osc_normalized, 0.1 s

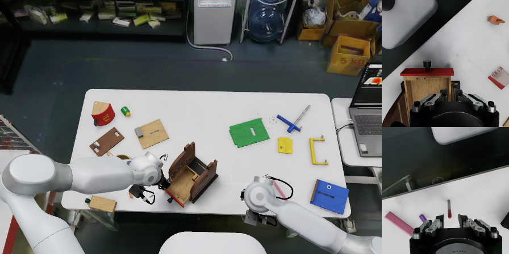R 387 -214 93, 25 -7 -97, 26 97 0, 28. L 447 119 80, 19 -17 -97, 65 76 -1, 13. Camera 48 -13 1338, 46 3 -89, 3 -100 -2

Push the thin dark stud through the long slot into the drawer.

[0.005, -0.002, -0.015, 0.000, 0.000, 0.000, 0.36, 0.000, 0.000, 0.000, 0.000, 0.000, 0.000, 0.72]
